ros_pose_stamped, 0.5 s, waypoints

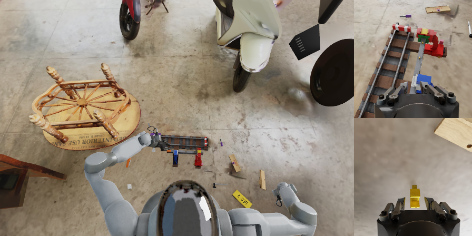R 222 -792 53, 15 -47 -87, 96 29 0, 41. L 505 79 191, 10 -56 -82, -98 -17 0, 25. Camera 46 17 1541, 47 1 -88, 0 -100 -1
right_pose: {position: {x: 0.2221, y: -0.7923, z: 0.0532}, orientation: {x: 0.576, y: 0.776, z: -0.151, w: 0.206}}
right_gripper: {position: 0.0409}
left_pose: {position: {x: 0.5048, y: 0.0793, z: 0.1905}, orientation: {x: 0.731, y: -0.613, z: 0.228, w: 0.193}}
left_gripper: {position: 0.0253}

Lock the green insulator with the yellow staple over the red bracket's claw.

right_pose: {position: {x: 0.2247, y: -0.8030, z: 0.0336}, orientation: {x: 0.577, y: 0.775, z: -0.151, w: 0.207}}
right_gripper: {position: 0.0397}
left_pose: {position: {x: 0.5047, y: 0.0792, z: 0.1906}, orientation: {x: 0.731, y: -0.613, z: 0.228, w: 0.193}}
left_gripper: {position: 0.0255}
